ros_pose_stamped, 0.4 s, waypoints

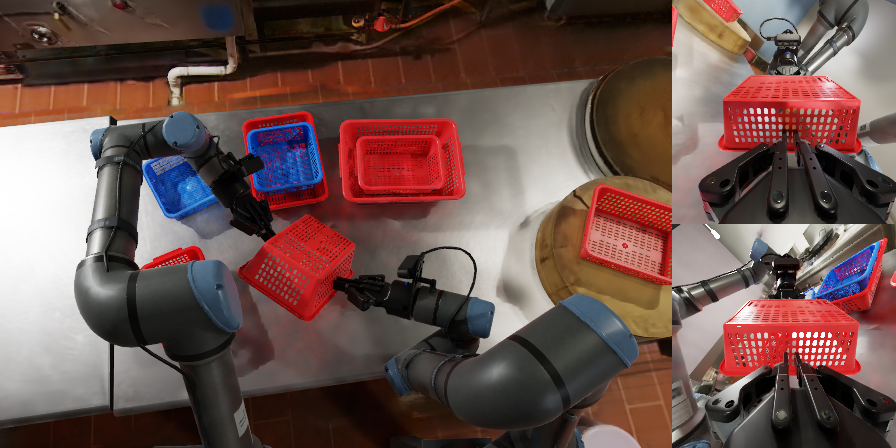R 407 -34 179, 32 90 -29, 58 -43 -70, 12. L 514 118 173, -74 -62 -25, -58 42 69, 12. Camera 161 25 1255, 34 -5 -94, -2 -100 4
right_pose: {position: {x: 0.4074, y: -0.0342, z: 0.1794}, orientation: {x: -0.787, y: -0.168, z: -0.309, w: 0.508}}
right_gripper: {position: 0.0117}
left_pose: {position: {x: 0.5136, y: 0.1177, z: 0.1728}, orientation: {x: 0.536, y: -0.580, z: -0.031, w: 0.613}}
left_gripper: {position: 0.0116}

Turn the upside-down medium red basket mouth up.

right_pose: {position: {x: 0.4120, y: -0.0197, z: 0.1953}, orientation: {x: -0.772, y: -0.078, z: -0.296, w: 0.557}}
right_gripper: {position: 0.0116}
left_pose: {position: {x: 0.5209, y: 0.1245, z: 0.1865}, orientation: {x: 0.555, y: -0.515, z: -0.093, w: 0.647}}
